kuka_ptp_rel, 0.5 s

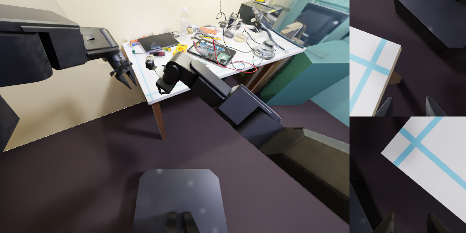R joints -46 3 50 -79 -41 13 82, 586 86 84, 19 39 -90, 90 -44 0, 29. L joints 82 -25 -111 43 -39 -57 84, 627 239 76, -41 -43 -81, -73 68 1, 29. Torso joints 100. Base. Camera 220 26 470, 50 1 -86, 0 -100 -1

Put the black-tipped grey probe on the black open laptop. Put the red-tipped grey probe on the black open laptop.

R: GRIP(29.3)
L: GRIP(29.6)
SET_base({forward 18.4, left -17.1, turn_left 0.99})
